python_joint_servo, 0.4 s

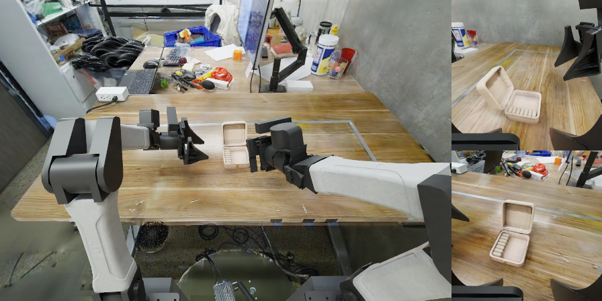R joints 27 86 45 11 9 5, 379 -80 105, 83 25 -49, 29 -96 0, 74. L joints 2 116 72 -4 72 46, 440 115 90, 24 -94 -23, -97 -25 3, 74. Camera -74 30 620, 69 1 -72, -1 -100 -2
right.servo_j([0.476, 1.503, 0.787, 0.194, 0.154, 0.084])
right.gripper.move(0.074)
left.servo_j([0.043, 2.027, 1.257, -0.077, 1.259, 0.796])
left.gripper.move(0.074)

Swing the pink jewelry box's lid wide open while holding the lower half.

finish()
